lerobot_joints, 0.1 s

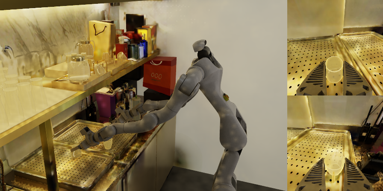R joints -37 -6 -1 -68 1 -23 8, 742 -235 44, 83 10 -54, 12 -99 1, 69. L joints 21 4 8 -46 -1 19 -12, 796 160 56, 79 -21 -57, -26 -97 0, 62. Base. Camera -171 1652 1069, 29 -89 -34, -95 -30 0
{"right_j1.pos": -37.4, "right_j2.pos": -5.6, "right_j3.pos": -1.2, "right_j4.pos": -67.7, "right_j5.pos": 1.0, "right_j6.pos": -22.7, "right_j7.pos": 8.3, "right_grip.pos": 58, "left_j1.pos": 20.6, "left_j2.pos": 4.1, "left_j3.pos": 8.3, "left_j4.pos": -45.9, "left_j5.pos": -0.6, "left_j6.pos": 19.1, "left_j7.pos": -12.1, "left_grip.pos": 51, "forward.pos": 0.0, "left.pos": 0.0, "turn_left.pos": 0.0}

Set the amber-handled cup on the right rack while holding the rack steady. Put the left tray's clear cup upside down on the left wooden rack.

{"right_j1.pos": -37.4, "right_j2.pos": -5.6, "right_j3.pos": -1.2, "right_j4.pos": -67.7, "right_j5.pos": 1.0, "right_j6.pos": -22.6, "right_j7.pos": 8.3, "right_grip.pos": 54, "left_j1.pos": 20.5, "left_j2.pos": 4.1, "left_j3.pos": 8.3, "left_j4.pos": -45.8, "left_j5.pos": -0.6, "left_j6.pos": 19.0, "left_j7.pos": -12.1, "left_grip.pos": 47, "forward.pos": -0.2, "left.pos": 0.0, "turn_left.pos": 0.0}
